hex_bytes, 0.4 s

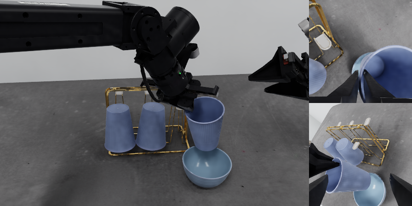R 226 229 474, -71 49 50, 70 56 44, 78. L 76 291 482, 43 82 37, 79 -15 -59, 4. Camera 482, 0 50 86, 100 0 0

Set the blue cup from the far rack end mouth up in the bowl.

7C78B27075DD8485712CA7F28898BA8B467A795FFF
